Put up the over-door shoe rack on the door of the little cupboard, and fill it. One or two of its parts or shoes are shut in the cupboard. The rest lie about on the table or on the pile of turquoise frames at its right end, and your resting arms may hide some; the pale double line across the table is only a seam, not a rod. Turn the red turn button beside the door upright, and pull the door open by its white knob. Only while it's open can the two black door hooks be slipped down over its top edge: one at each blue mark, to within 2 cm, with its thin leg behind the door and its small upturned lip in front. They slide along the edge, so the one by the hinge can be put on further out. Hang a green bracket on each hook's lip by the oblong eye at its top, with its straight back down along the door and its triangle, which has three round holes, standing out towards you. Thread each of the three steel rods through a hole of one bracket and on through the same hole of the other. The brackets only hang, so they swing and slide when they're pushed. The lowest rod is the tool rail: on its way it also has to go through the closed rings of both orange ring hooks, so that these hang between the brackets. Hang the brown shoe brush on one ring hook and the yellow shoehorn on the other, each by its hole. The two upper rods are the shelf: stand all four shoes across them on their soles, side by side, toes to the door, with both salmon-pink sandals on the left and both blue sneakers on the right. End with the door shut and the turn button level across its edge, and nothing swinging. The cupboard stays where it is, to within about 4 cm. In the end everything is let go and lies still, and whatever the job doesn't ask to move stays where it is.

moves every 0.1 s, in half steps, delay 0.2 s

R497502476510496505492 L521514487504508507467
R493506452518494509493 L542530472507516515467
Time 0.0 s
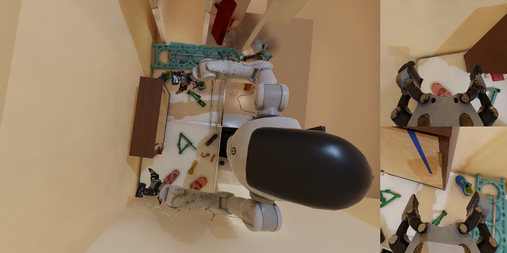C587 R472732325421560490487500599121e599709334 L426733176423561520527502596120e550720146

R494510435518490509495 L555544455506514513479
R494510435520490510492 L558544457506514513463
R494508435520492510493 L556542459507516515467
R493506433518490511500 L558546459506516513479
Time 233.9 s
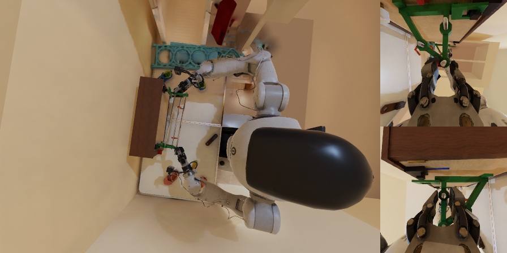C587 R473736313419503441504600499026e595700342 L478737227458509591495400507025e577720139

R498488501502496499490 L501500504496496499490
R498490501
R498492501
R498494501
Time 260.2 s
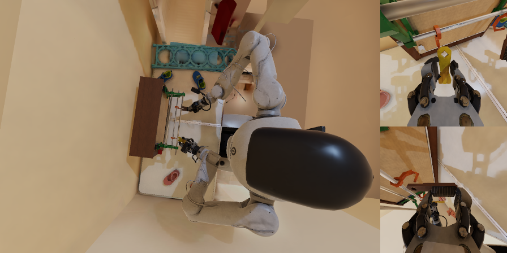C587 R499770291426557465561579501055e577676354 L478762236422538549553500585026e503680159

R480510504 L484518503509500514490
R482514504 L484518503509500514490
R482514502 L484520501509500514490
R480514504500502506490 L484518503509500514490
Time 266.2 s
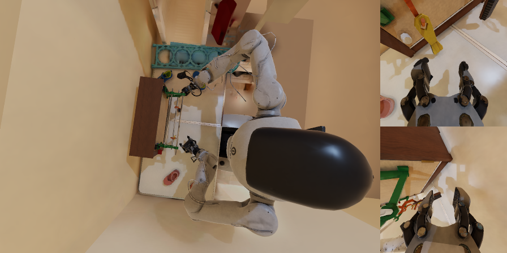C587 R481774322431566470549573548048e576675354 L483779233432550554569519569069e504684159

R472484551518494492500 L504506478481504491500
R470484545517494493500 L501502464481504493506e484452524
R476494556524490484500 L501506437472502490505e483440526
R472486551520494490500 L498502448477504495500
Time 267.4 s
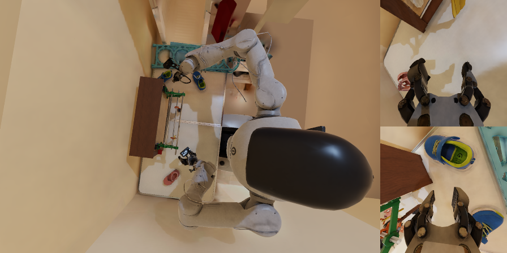C587 R470770348454588491551534579043e566674353 L483780205441576529573534559083e498660165

R483492533513496494500 L493492452492498501500
R485496545517492488500 L491492440492496501500
R476490550519492488500 L486490423490494501500
R483492533513496494500 L493494450492496501500e499480511
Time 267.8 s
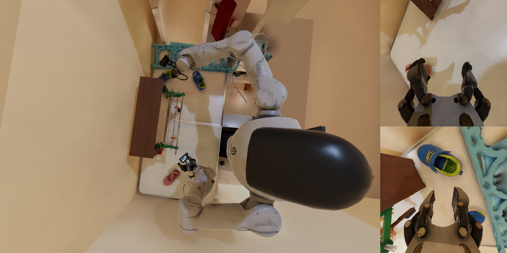C587 R467769356461592500549521584043e561674351 L481779193441577523572538559083e497656164

R485492532513496494500 L491490451493496498500e499476517
R487494544519494488500 L486486443495498497500
R478490551521492487500 L480484424493494498500
R483492533512494492500 L488490449496496499500
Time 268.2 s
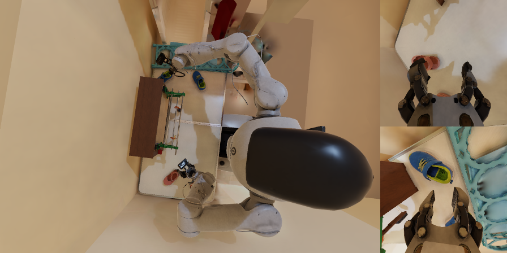C587 R464768363467594508546508588043e555674349 L480777182441579517570540559083e497651164

R492496515 L482486457500498494500e503468501
R499498504 L478482457505498490500e504458499
L468478451504498492500
L474484458502498493500
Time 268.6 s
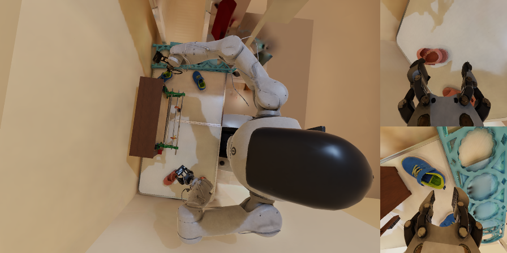C587 R461767368471595514543500590043e550674346 L477774172444581516570537561083e498645161

L481488473
L481488485505498496500
L482490489508500493500
L476486484506500494500
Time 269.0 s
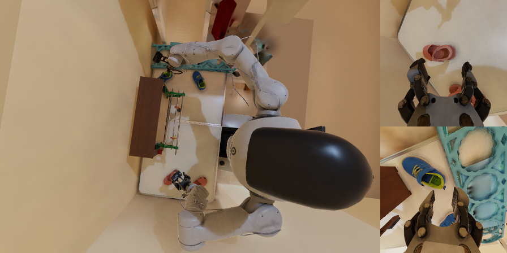C587 R461767368471595514543500590043e550674346 L474772166448584517572532562083e499639160

L481490487505500494500
L482490489505500496500
L484492488505500496500
L484490488505498496500
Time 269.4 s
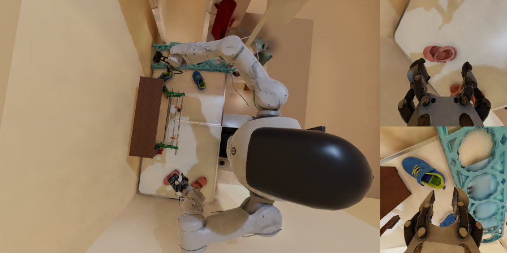C587 R461767368472595514543499590043e550674346 L471770164453585522573524564083e500636158

L484492490503498497500
L489494493
L494498494
L498500494
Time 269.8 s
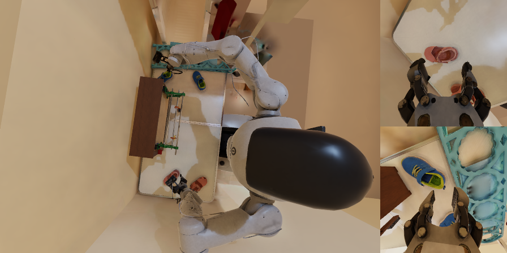C587 R461767368472595514543499590043e550674346 L469769163455586525574520565083e500634157

L499500496
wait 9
R492530502 L492528507
R486558502 L485556513
R494554500 L492550515
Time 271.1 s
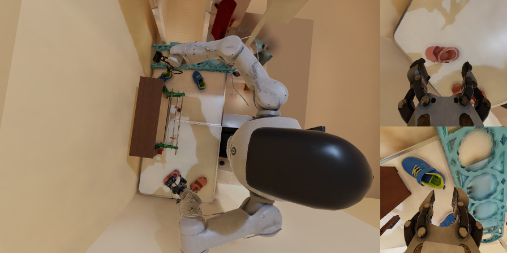C587 R461768368471595514543500590043e549674345 L468769163455586524573520565083e500635157

R496542501 L495538512
R493538504 L490536509
R492542501 L490538509
R494540502 L493536511
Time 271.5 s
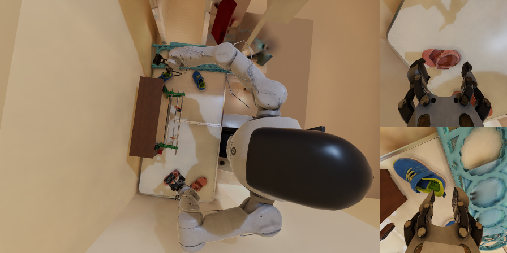C587 R459777369472595514543499590043e544679340 L465778164455586524573520565083e498643157

R496524501501502502460 L499522509501500497460
R501510502501502502460 L502510506501500497460
R500502500500500500470 L501502504500500500467
R499502498498500501487 L501502504500500500475
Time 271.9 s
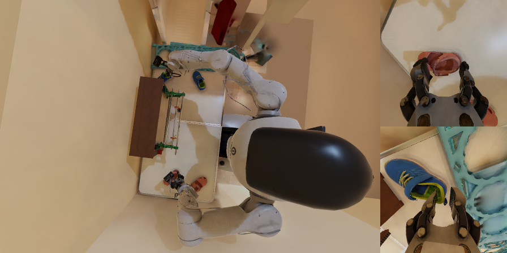C587 R458782369471595515543499590021e540684336 L464783165455586525573520565067e498648158

R499502496498500501487 L503502503500500500476
R499502498500500500487 L503502503500500500476
R511462496 L503462503
R523422495 L503422503
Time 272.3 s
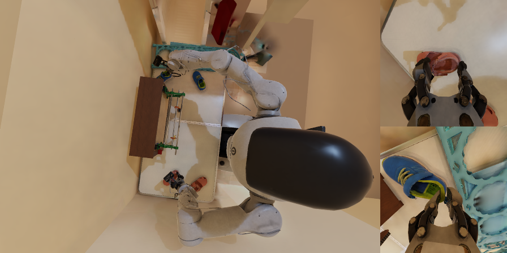C587 R458782370471595515544499590013e541683337 L464783165455586524573520565062e498647158

R511436496 L497438503
R498476494 L497478503
R498500494 L505500503e501498491
L504500501e501498491
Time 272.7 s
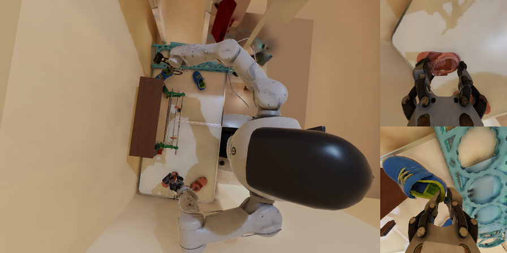C587 R461773369471595515544499590013e547677344 L463773165455586524573520565062e499639158

hold
L501500504
L501500504
L501500504
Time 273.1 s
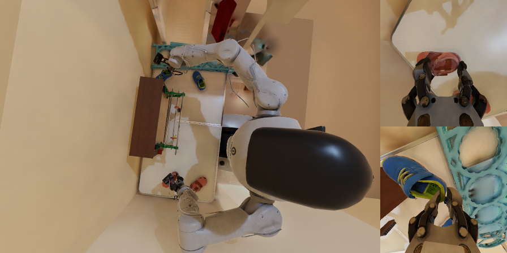C587 R461773369471595515543499590013e547676344 L464773165455586524573520565062e499639157

L501500504
L501500504
L501500504
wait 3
Re484474497
Re468450491
R501494508e457442484
R499492511e455446477
R501492510e452452469
R502494512e452458461
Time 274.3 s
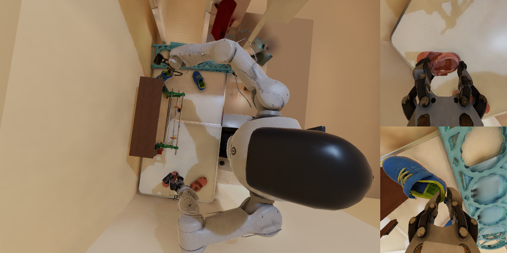C587 R461774367471595513544501590013e541668341 L464773166455586524573520565062e499639157

R504494511e452466454
R504496511e453474450
R504496511
R506498511
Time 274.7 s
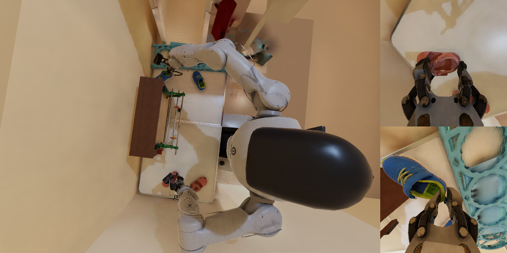C587 R460773368470595513544502590013e532661334 L464773166455586524573520565062e499639157

R501498504
hold
hold
hold
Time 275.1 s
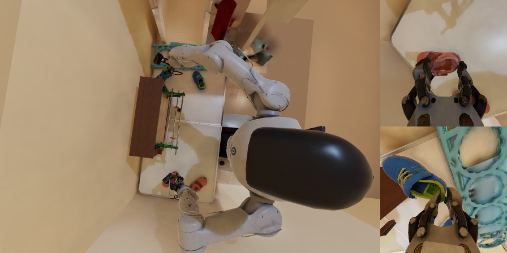C587 R461773369471595515543499590013e529658331 L464773166455586524573520565062e499638157

hold
R527466485500512500490 L512464524498510492490
R554434470500522500490 L521428548496520487490
R563414459498526501490 L516406558496524487490
R565412459497526499490 L517404553494522487490
R564414457496526499490 L517404553494524487490
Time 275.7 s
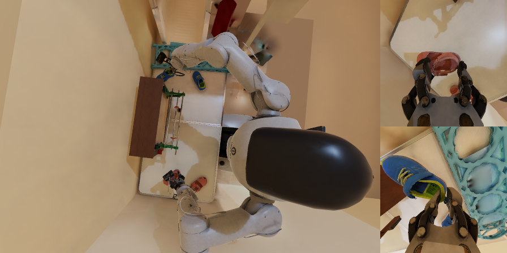C587 R468765366473595519553498585013e533647333 L468765172464589527580515558062e502628162

R561414460498526501490 L517406560494524487490
R563414459499526503490 L516406558494524487490
R563414459499524503490 L517404560496524487490e564428516
R563416459498524501490 L514406558496524487490e562438510
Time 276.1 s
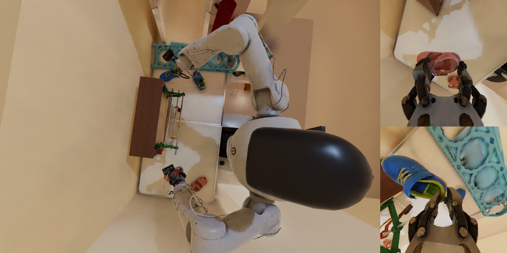C587 R482748358479595523569498572013e544627336 L473747184479594527590507543062e512610170

R560416458498526501490 L515406560496524489490
R558416452499526503490 L512408563497524490490
R555416449501524502490 L511410568498524492490
R550422440500522500490 L510416577498526494490
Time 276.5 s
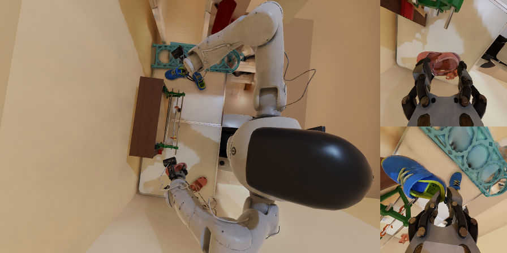C587 R496732350484595527582498557013e558614335 L478729195495597526596497527062e524598174

R546426433501520502490e541432437 L509422581501526496490
R531442432501514502490e520436424 L505442576504522501490
R521456441502510499490 L501458569506518505490e508494493
R516466438502508499490 L504466566505516503490e500496487
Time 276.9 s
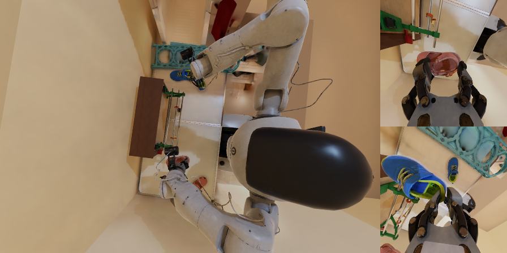C587 R507717337489595528591498542013e569602327 L481713211505597525599492510062e533593178

R504476432503506501490e488466430 L500474573512514505490
R494488428e476470424 L499488576513514508490
R493494431502500499490 L498496574514514510490
R497498459 L499498544508508506490
